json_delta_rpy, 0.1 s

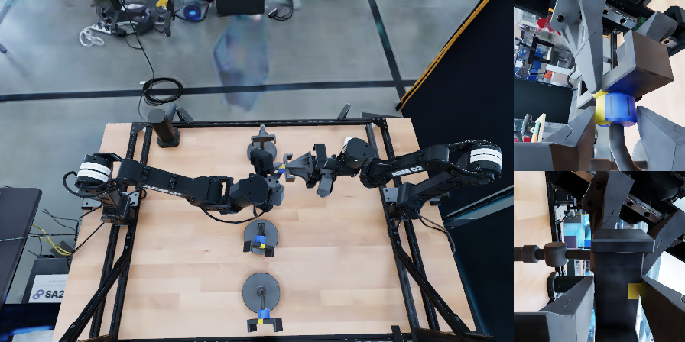R 81 -78 205, -2 100 0, 0 0 100, 30. L 77 -46 207, 65 -68 -35, -50 -3 -87, 28. Camera -261 18 923, 42 0 -91, -2 -100 0

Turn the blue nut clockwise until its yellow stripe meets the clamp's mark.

{"right": {"grip": 0.23}, "left": {"position": {"x": 0.6, "y": 0.6, "z": 0.0}, "rotation": {"roll": 0.0, "pitch": -3.4, "yaw": -0.1}, "grip": 0.21}}
